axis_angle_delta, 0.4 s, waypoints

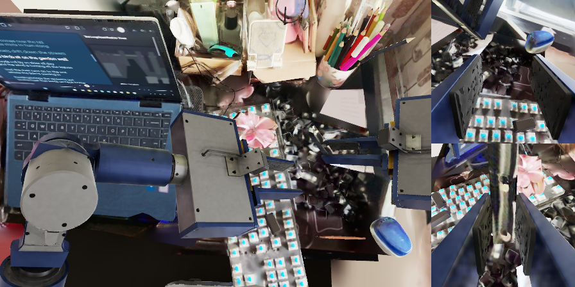R 488 -125 111, 13 82 -56, 97 -22 -9, 17. L 437 -43 136, 5 -84 -54, -96 -18 19, 38. Camera 347 45 592, 30 4 -95, 3 -100 -3

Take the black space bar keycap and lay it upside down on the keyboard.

right position: -2.1 1.9 1.9; rotation: 1.00 0.01 0.01 17.8; gripper: 0.0
left position: 1.6 -0.1 2.4; rotation: -0.99 -0.08 -0.12 17.6; gripper: 3.3
